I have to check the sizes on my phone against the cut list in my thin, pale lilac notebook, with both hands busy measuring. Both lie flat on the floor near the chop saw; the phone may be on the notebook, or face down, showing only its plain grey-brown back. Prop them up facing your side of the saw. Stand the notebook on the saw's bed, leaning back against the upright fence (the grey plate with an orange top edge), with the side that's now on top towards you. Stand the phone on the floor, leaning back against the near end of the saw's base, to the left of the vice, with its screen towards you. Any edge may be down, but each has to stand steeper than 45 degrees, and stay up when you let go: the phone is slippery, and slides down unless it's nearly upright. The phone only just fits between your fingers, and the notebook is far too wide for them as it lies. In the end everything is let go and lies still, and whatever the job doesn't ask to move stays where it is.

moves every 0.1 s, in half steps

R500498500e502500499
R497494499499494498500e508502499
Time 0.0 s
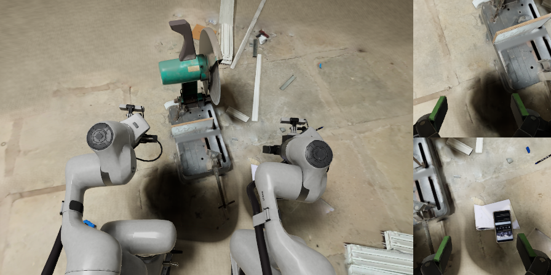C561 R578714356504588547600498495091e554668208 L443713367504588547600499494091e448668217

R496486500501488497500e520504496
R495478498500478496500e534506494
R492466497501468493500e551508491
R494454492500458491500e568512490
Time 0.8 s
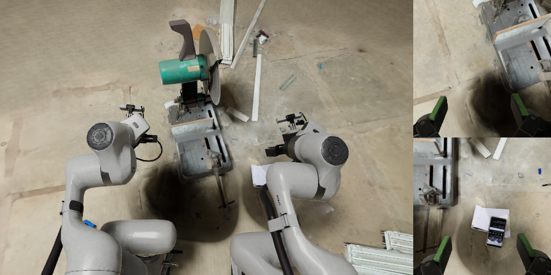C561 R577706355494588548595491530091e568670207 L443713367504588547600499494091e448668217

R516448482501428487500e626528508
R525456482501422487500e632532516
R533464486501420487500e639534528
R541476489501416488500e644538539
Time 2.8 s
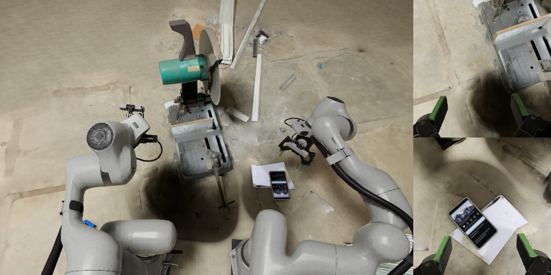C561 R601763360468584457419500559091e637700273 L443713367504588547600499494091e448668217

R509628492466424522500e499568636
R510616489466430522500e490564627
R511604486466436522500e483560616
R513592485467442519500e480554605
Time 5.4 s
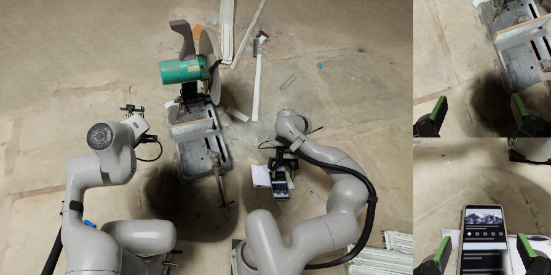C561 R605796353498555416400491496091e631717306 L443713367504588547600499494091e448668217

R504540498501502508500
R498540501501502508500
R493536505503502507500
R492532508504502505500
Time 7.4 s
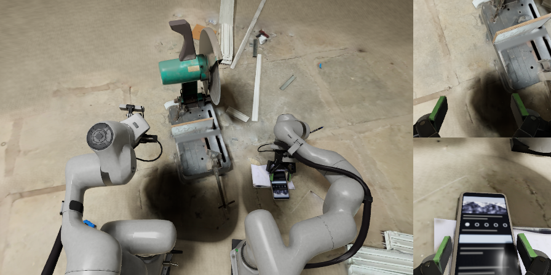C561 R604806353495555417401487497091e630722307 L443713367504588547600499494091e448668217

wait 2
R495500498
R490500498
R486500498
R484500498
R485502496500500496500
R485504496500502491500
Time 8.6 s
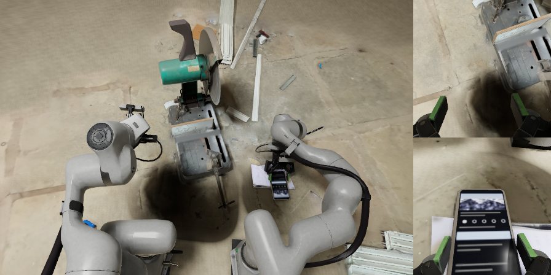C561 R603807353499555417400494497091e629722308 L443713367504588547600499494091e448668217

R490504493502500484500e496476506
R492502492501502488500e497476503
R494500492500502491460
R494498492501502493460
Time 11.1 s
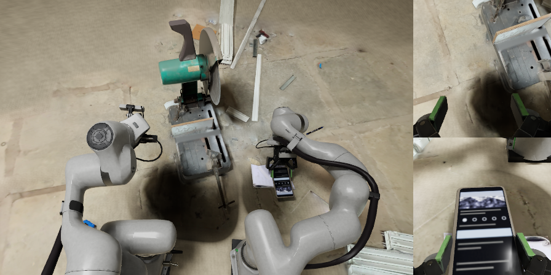C561 R602791352504556417400501496088e629710307 L443713367504588547600499494091e448668217

R502490499
hold
R499504503
R500504504
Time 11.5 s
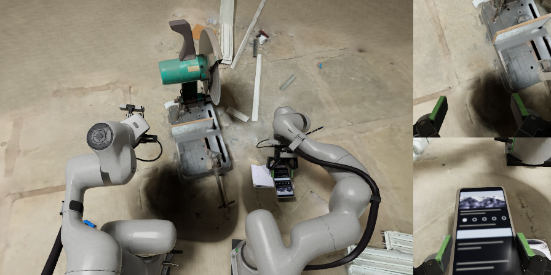C561 R602789352502556417400499497088e630712305 L443713367504588547600499494091e448668217

R501504506
R503502507
R505500507
R505500507
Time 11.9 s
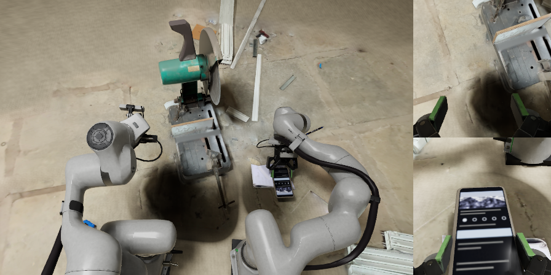C561 R602790352501556417400499498088e630713305 L443713367504588547600499494091e448668217

R504498505
R502498504
hold
hold
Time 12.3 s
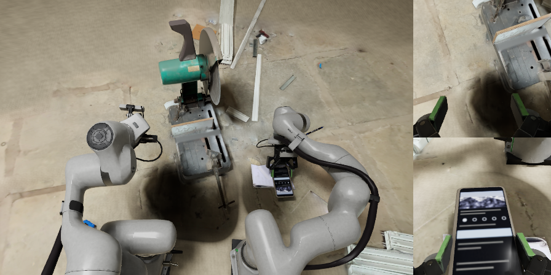C561 R602790353502556417400500497088e630713306 L443713367504588547600499494091e448668217

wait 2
R504500498
hold
R499482498
R495466498
R486424498504498500490
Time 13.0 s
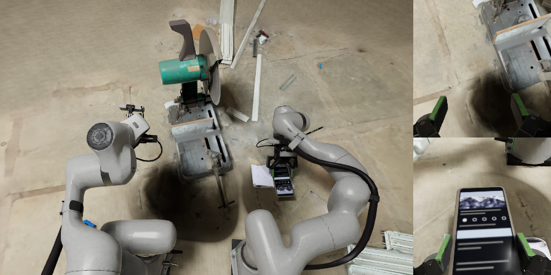C561 R602788353503556417400500496088e630712306 L443713367504588547600499494091e448668217

R475388498507498501490
R461358491515498504490e509446461
R453342483519498505490e512438449
R441342476527498506490
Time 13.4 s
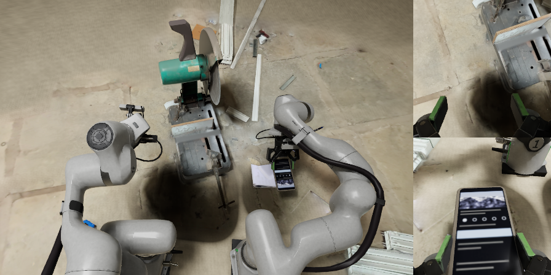C561 R597769356503562422400498494088e630706304 L443713367504588547600499494091e448668217

R432350471529498507490
R420360467531498506490
R411368467533498505490
R395382470537498505490
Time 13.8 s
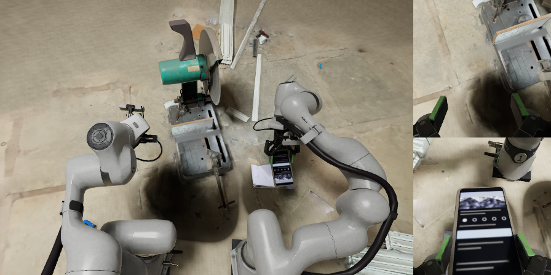C561 R588746354503574433401495490088e631699297 L443713367504588547600499494091e448668217

R383392473541500508490
R366408474543500509490
R357420473543502509490
R364446474539502509490
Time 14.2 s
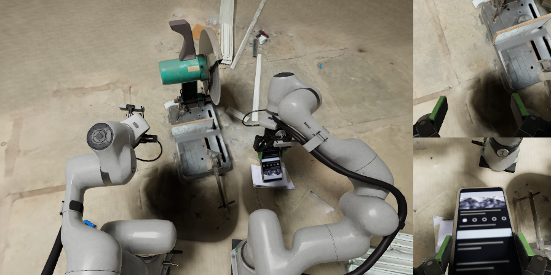C561 R571729352502587451401494486088e630693292 L443713367504588547600499494091e448668217

R373466475534502509490
R381480478533502510490
R409492481524504509490
R407500482522504510490
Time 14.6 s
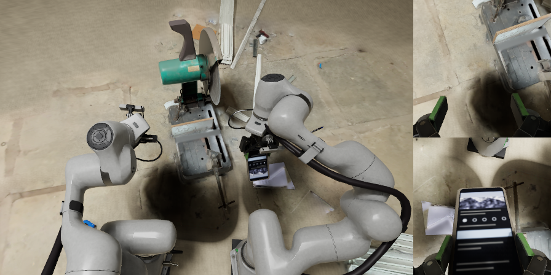C561 R557724351501594466402495482088e630691291 L443713367504588547600499494091e448668217

R401506483525504511490
R390508483527504512490
R407510482524504509490
R406518485526502508490
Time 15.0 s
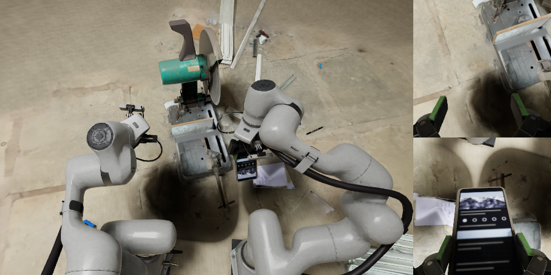C561 R545724350499597477402494481088e630690290 L443713367504588547600499494091e448668217

R400528491528502509490
R391536495533500510490
R407534493526500510490
R409542492526500510490
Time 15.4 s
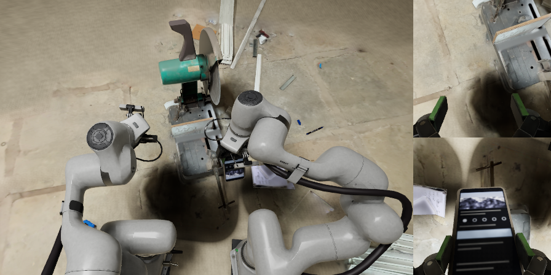C561 R533727350498599490402495479088e629689291 L443713367504588547600499494091e448668217

R408548495529502511490
R400556496532502512490
R415550491525500511490
R416558489525500511490
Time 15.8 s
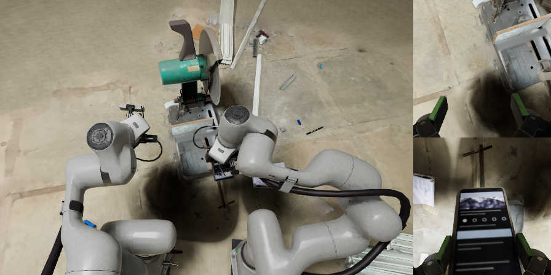C561 R523733350497600503402497478088e629689293 L443713367504588547600499494091e448668217

R418566492525500513490
R412578495528500514490
R426570491521498513490
R429576488519498513490
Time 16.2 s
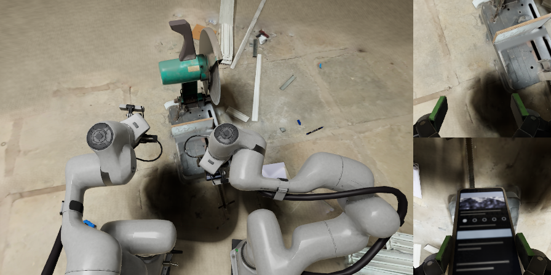C561 R515741352495599516403498478088e628690295 L443713367504588547600499494091e448668217

R431580491521498513490
R427590493523498512490
R438578488517498510490
R442582486517498510490e488496523
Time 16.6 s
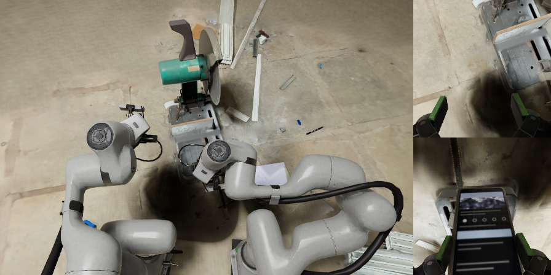C561 R508751353492596527403499477088e627690298 L443713367504588547600499494091e448668217

R445586489517498510490e484492524
R444596492520498511490
R450582485514498511490
R454586485513498510490
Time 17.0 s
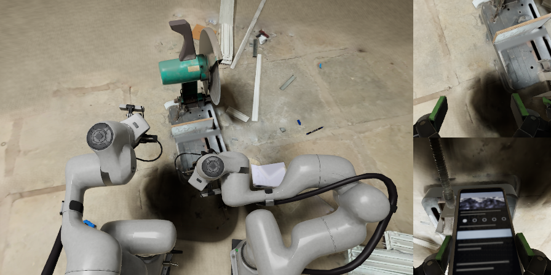C561 R503762355491593537403500477088e625690302 L443713367504588547600499494091e448668217

R456588489513498510490
R457594491513498510490
R461594491508496509490
R467582488503496507490
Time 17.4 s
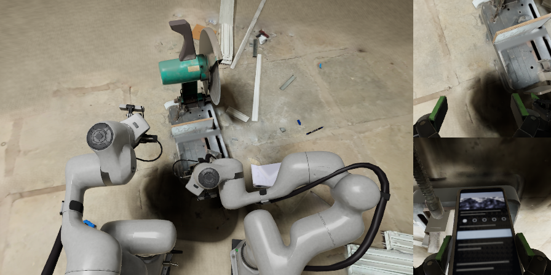C561 R500774358491589544403501477088e621688307 L443713367504588547600499494091e448668217

R471570489501496508490
R474554492500496509490
R474546492498498510490
R476538491495498509490
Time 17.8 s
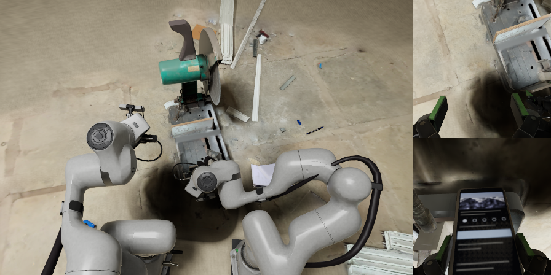C561 R499781360491588546403502477088e618688312 L443713367504588547600499494091e448668217

R476534486495496509490
R476530486495496509490
R476528484496496511490
R478526484496496511490
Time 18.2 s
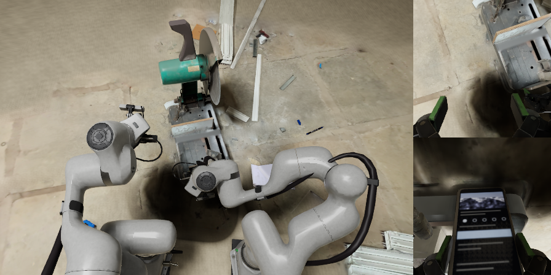C561 R499784361491589546403502477088e617688314 L443713367504588547600499494091e448668217

R477526482496496511490
R479522481495498509490
R479518481495498509490
R479512481495498509490
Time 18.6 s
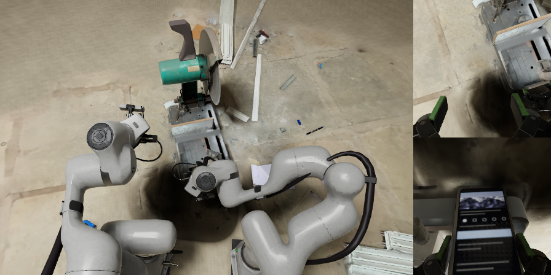C561 R498786361491589545403502477088e616689315 L443713367504588547600499494091e448668217

R480510480496498511490
R480510480496498511490
R480510480496498511490
R483508481497496508490
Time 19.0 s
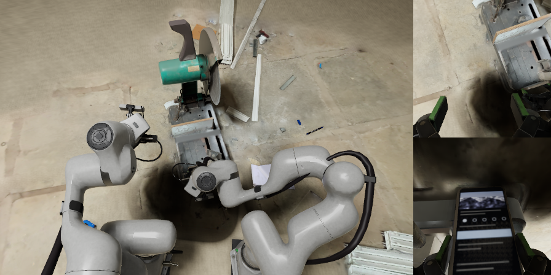C561 R497787361489589545403500477088e616688315 L443713367504588547600499494091e448668217

R488506483498496505490
R493504488
R498502490
R500502491
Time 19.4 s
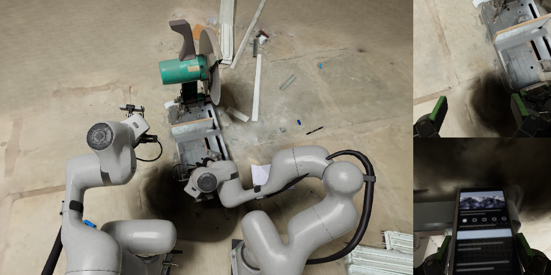C561 R496787360487589544403498475088e615688315 L443713367504588547600499494091e448668217

R500502491
R500502491
R501502493
R501502493
R501502493
R501502493
R501502493
R501502493
R501502493
R502502495
R503502497
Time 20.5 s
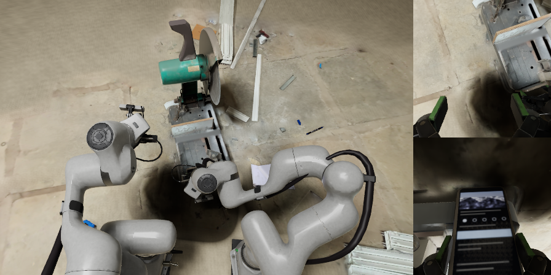C561 R495787359486589545403498475088e615687315 L443713367504588547600499494091e448668217

R503502497
R504502498
R504502498
R504502498
R504502498
R504502498
R504502498
R504502498
R504502498497502499514
R504502498
R504502498
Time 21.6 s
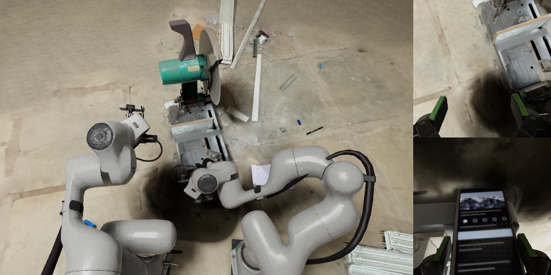C561 R495787358486589544403497475091e615688315 L443713367504588547600499494091e448668217

hold
R503498507
R502496510
R503496512
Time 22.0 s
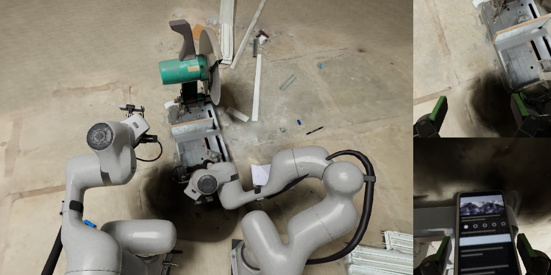C561 R496788357487589543403497476091e615688315 L443713367504588547600499494091e448668217

R501494513
R500494511
R501496506
R499494503
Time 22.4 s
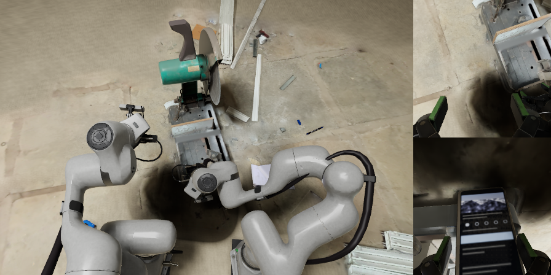C561 R496788359487589543403497477091e615688315 L443713367504588547600499494091e448668217

R499492498
R500488496
R502484495
R505480491
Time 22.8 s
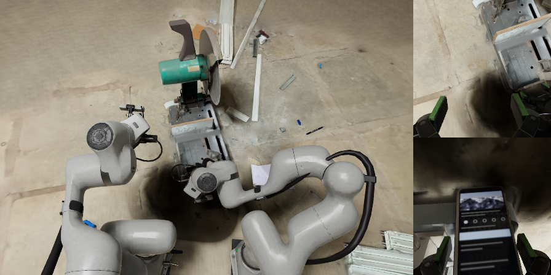C561 R495786359487589543403497476091e615687315 L443713367504588547600499494091e448668217

R510474487
R513456475
R515440465
R517412460
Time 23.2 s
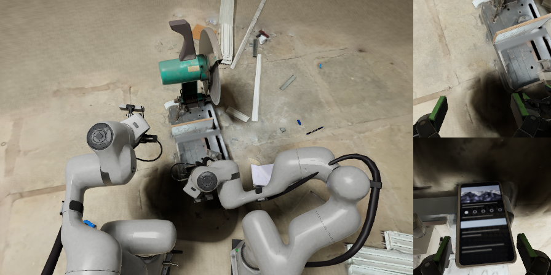C561 R496779357487589543403497476091e617686311 L443713367504588547600499494091e448668217

R519390459
R518376466
R515370474
R513412481
